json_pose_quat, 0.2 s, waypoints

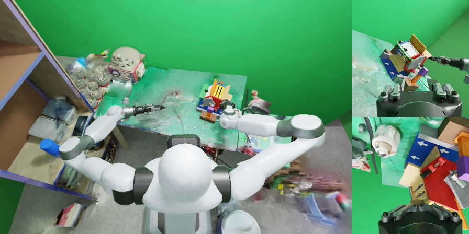R 571 -322 181, 81 -18 -56, 12 98 -15, 0. L 532 90 171, 22 -97 -14, -67 -25 70, 49. Camera -128 30 1247, 48 -2 -88, -2 -100 1
{"right": {"position": [0.571, -0.322, 0.181], "rotation": [0.457, 0.016, 0.884, -0.095], "gripper": 0.000}, "left": {"position": [0.532, 0.090, 0.171], "rotation": [0.574, 0.726, -0.210, 0.316], "gripper": 0.049}}

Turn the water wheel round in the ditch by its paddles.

{"right": {"position": [0.595, -0.272, 0.212], "rotation": [0.462, 0.012, 0.882, -0.090]}, "left": {"rotation": [0.574, 0.726, -0.210, 0.315], "gripper": 0.050}}
